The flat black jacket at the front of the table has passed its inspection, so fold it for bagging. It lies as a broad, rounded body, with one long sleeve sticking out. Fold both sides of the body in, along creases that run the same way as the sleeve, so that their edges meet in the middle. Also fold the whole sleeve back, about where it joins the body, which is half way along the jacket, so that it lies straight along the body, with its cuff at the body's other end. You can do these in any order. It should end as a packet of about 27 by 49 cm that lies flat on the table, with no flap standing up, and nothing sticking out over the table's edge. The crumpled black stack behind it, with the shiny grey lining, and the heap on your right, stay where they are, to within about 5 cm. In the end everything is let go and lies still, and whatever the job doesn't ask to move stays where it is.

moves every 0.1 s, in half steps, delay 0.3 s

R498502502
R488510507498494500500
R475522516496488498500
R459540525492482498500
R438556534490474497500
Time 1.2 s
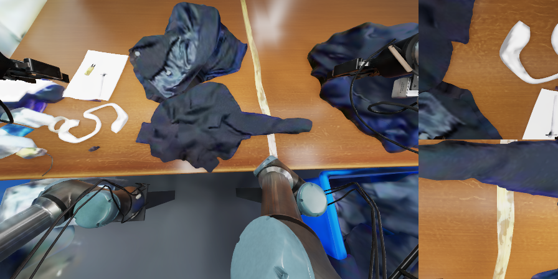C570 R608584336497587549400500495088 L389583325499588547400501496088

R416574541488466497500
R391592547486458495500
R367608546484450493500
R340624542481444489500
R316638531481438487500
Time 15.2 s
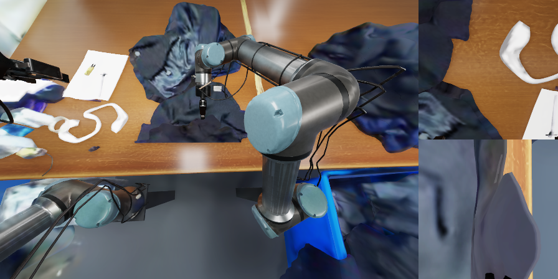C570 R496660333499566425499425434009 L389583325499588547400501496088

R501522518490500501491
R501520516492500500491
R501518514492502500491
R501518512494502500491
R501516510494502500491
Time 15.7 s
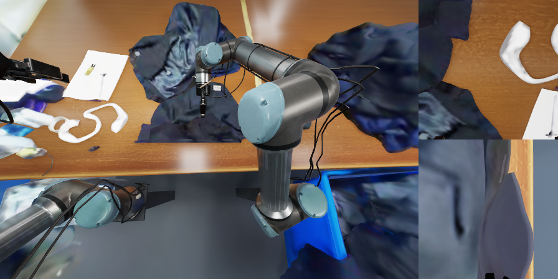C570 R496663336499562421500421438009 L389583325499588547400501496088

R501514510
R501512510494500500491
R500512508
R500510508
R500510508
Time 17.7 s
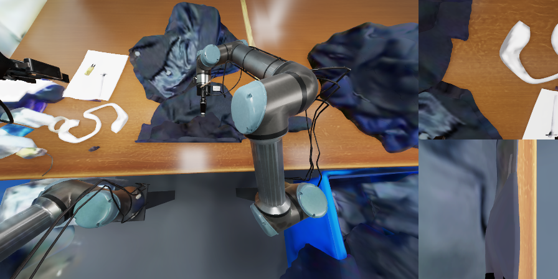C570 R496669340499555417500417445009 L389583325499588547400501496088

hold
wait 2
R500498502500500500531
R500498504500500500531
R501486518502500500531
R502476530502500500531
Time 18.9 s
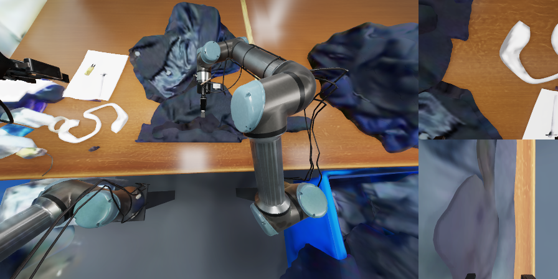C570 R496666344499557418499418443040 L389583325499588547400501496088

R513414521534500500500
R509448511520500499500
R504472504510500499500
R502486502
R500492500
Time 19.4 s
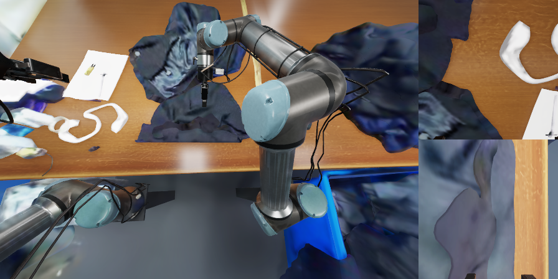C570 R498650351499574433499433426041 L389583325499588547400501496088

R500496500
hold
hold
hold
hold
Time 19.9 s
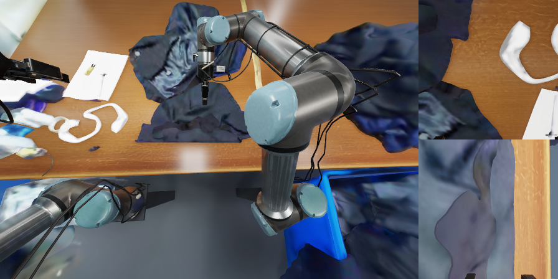C570 R498648352499576435499435424041 L389583325499588547400501496088

hold
R506504504
R523508515504502504500
R550514533509504509500
R587522553515506515500
R625526572521506521500
R663534584528508526500
R700542590536508528500
R732548586542510529500
R688538563535508522500
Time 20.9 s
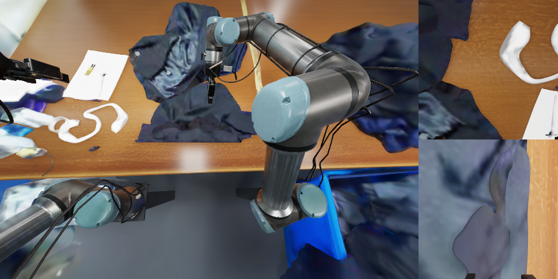C570 R510651358492580440502440420041 L389583325499588547400501496088

R708542551539508520500
R729544538545508517500
R762550524553508515500
R713540513543506511500
R726542494547506507500
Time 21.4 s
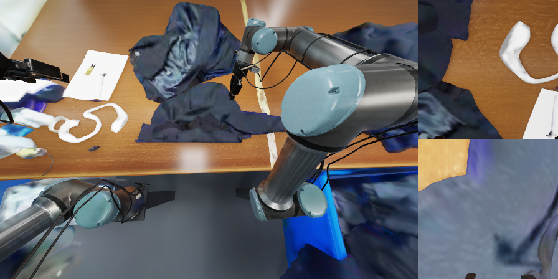C570 R540658369479588457505457410041 L389583325499588547400501496088

R735544471550506501500
R753548448554506497500
R702538453544506495500
R700540434545504489500
R693540416545504485500
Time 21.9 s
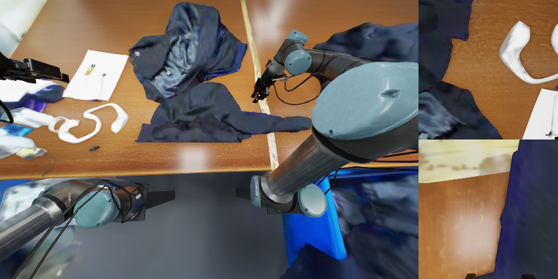C570 R576665369473595482503482402041 L389583325499588547400501496088

R694542396545504479500
R687540380545506475500
R668538371540506471500
R644534371536506470500
R619530378530504470500
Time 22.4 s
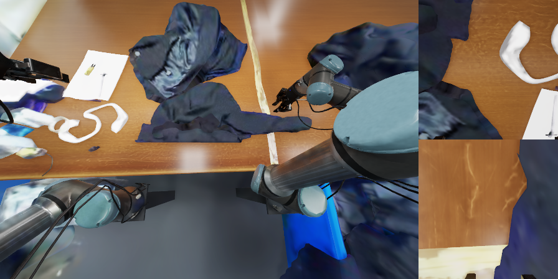C570 R607671358480598506501506400041 L389583325499588547400501496088

R594526392524504470500
R571520411518504475500
R548514435513504481500
R529508458507502488500
R516504475504502494500
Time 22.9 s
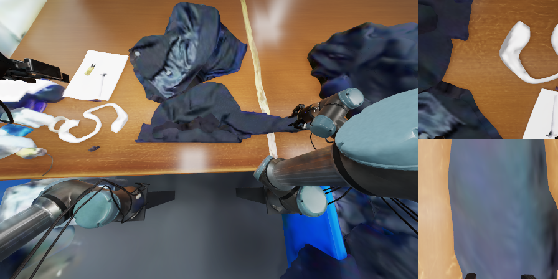C570 R625675341493597522500522402041 L389583325499588547400501496088

R509502487
R506500494
R504500498
hold
hold
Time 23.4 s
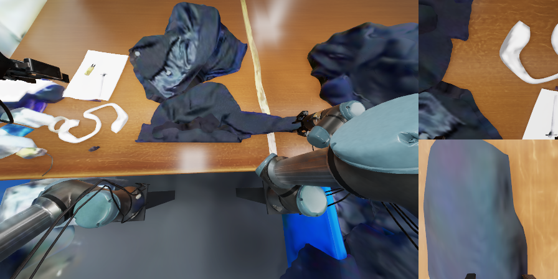C570 R629677335500597526501526403041 L389583325499588547400501496088

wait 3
R500502500500500500505
R502504500500500500505
R502506500500500500505
R504508500500500500505
R504508500
R504508500
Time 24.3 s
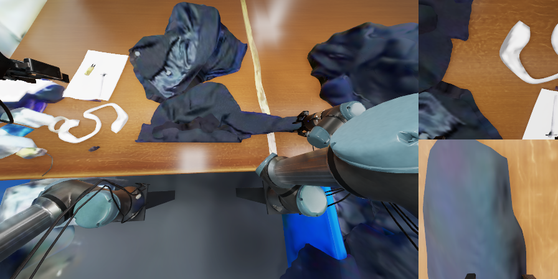C570 R630677335500597526500526403043 L389583325499588547400501496088

R504506500
R504506500
R504508500
R502508500
R502508500
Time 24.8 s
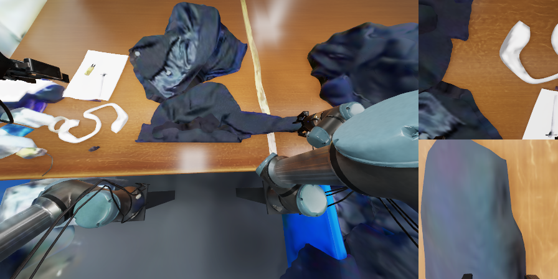C570 R631678335500597526500526403046 L389583325499588547400501496088

R502508500
R502508500
R502508500
R502508500
R500508500
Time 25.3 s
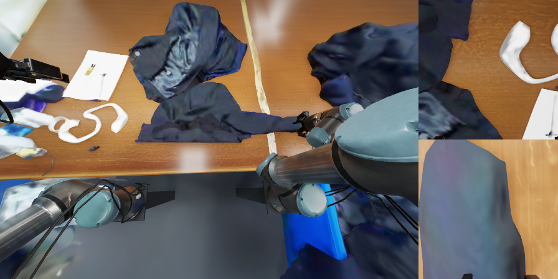C570 R631679334500597526500526403046 L389583325499588547400501496088

R500508500
R500510500
R500510500
R500510500
R500508500
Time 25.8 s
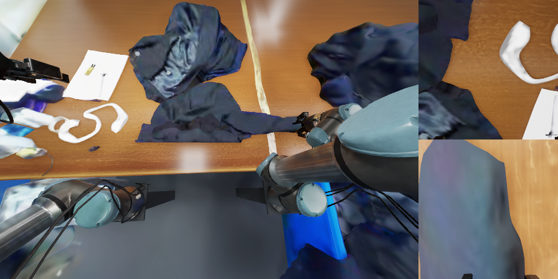C570 R632680334500597526500526403046 L389583325499588547400501496088

R500508500
R498508500
R498508500
R498508500
R498508500
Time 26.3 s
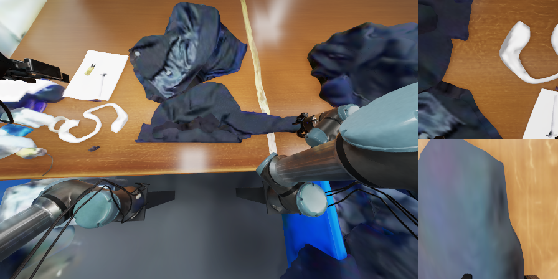C570 R632681334500597526500526403046 L389583325499588547400501496088

R498508500
R498510500
R498508500
R498510500
R500500500
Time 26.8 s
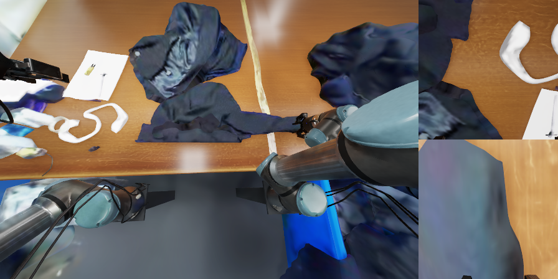C570 R632682334500597526500526403046 L389583325499588547400501496088

R500500500
R500496500
R498496498
R500494500
R500494500
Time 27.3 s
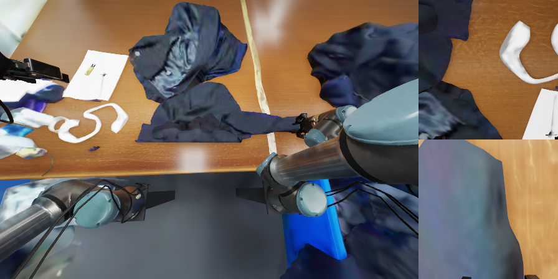C570 R632683334500597526500526403046 L389583325499588547400501496088

R500496502
R500496502500500500460
R500498502500500500460
R500498502500500500460
hold
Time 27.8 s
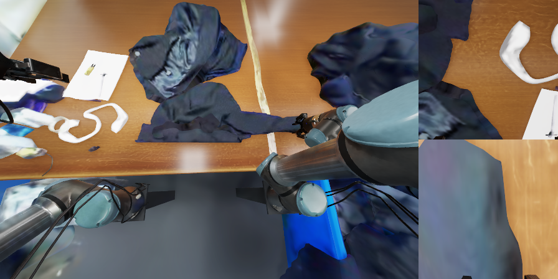C570 R632682334500597526500526403046 L389583325499588547400501496088

R498500500500500500470
R498500500500500500483
R498500500500500500490
R498500500500500500490
R500500500500500500490
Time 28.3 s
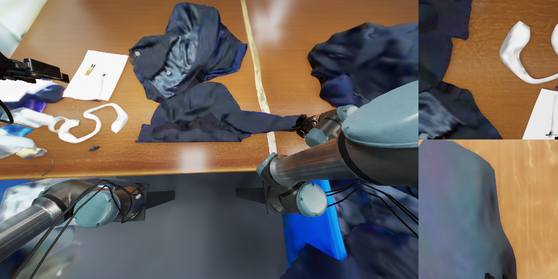C570 R632682334500597526500526403010 L389583325499588547400501496088

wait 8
R498456500505498490490
R496414500513494479490
R488372499518494469490
R480344499522492461490
R468330498521492457490
R460324496523492454490
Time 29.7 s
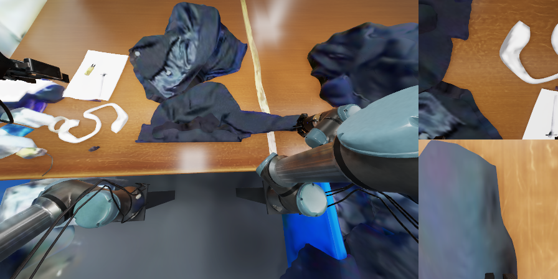C570 R632678335503596528502528404010 L389583325499588547400501496088

R448322495523490454491
R456366497518492465491
R450364497520490465491
R440364498524486464491
R428354496528482460491
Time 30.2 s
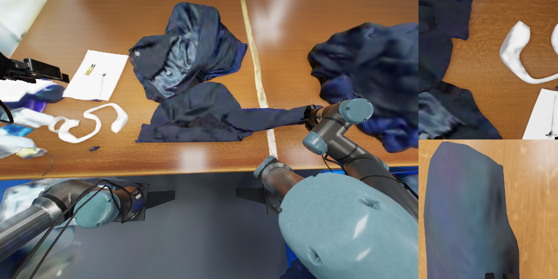C570 R627651334524588540515537408010 L389583325499588547400501496088

R414348497531476458491
R404344496533472456491
R424380497526478466491
R416384495524476466491
R408384496524474466491
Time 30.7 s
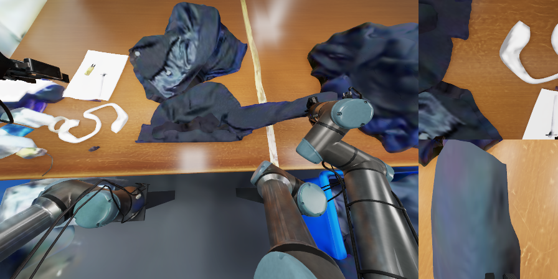C570 R617630334537576553531544416010 L389583325499588547400501496088

R394382497526470462491
R381380495527466458491
R375384496527464458491
R371392494527462458491
R402420496520472469491
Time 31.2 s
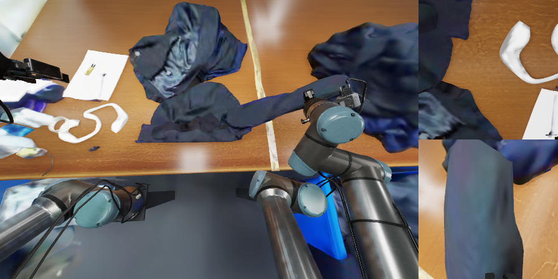C570 R604615333541563566548547426010 L389583325499588547400501496088

R432446496515480479491
R462468498507488488491
R480482499504494494491
R490490501
R494494500
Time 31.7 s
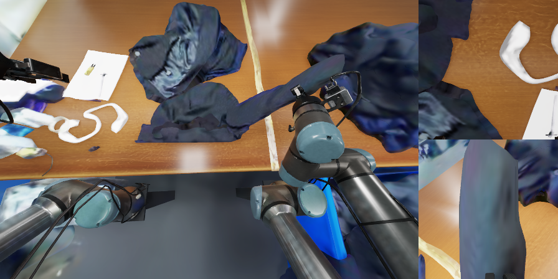C570 R588600333539546580568543441010 L389583325499588547400501496088

R498496500
hold
hold
hold
hold
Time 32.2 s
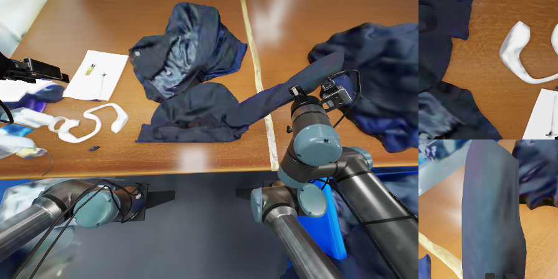C570 R586599333539545581570543443010 L389583325499588547400501496088

R490494499502498498491
R480488499504494494491
R470484498505490490491
R462480498505488488491
R458478499505488488491
R456478499505486486491
R456478499505488486491
R456478499505486486491
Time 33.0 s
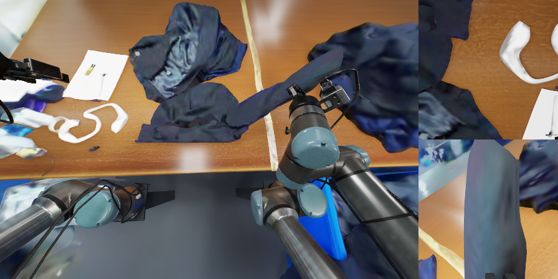C570 R583597333537542583574541446010 L389583325499588547400501496088

R456480499505486486491
R454480499505486486491
R454482499505486486491
R452482499505486486491
R452482499505486486491
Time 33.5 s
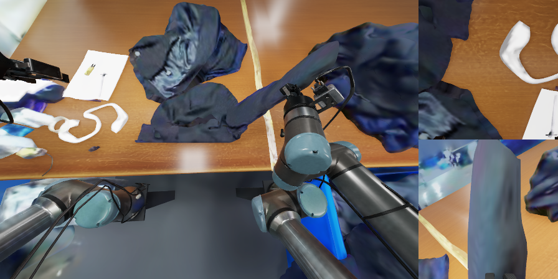C570 R576593332534537587580537453010 L389583325499588547400501496088

R454482499505486488491
R454484499503486486491
R454484499503488486491
R454486499503488486491
R452486499503488486491
